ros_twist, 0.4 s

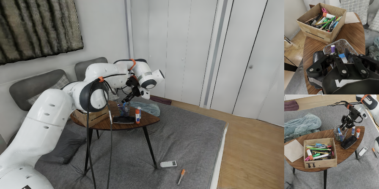R 700 49 129, -12 76 -64, 99 16 1, 27. Camera -95 -448 597, 83 37 -41, 40 -92 -1

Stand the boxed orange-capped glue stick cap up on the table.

twist: {linear: {x: -0.034, y: 0.062, z: 0.091}, angular: {x: -0.24, y: -0.40, z: 0.34}}
gripper: {position: 0.034}
